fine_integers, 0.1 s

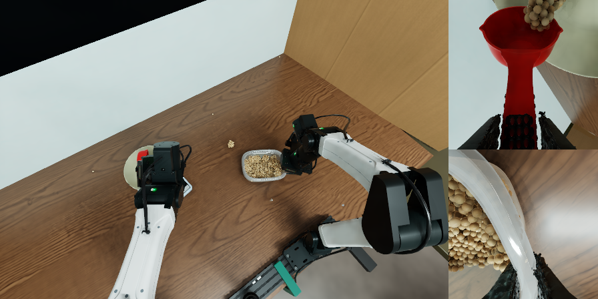R 239 -329 70, 12 14 -98, -70 -69 -18, 11. L 461 82 199, 77 29 -56, -62 50 -60, 21. Camera 138 9 771, 37 -25 -89, -55 -83 1
23944,-32875,7048,-27388,11475,-820,1126,46112,8203,19916,-12090,18116,-2611,2060

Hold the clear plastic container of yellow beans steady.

23932,-32889,7046,-27403,11476,-821,252,45238,8456,17918,-11121,17526,-998,0
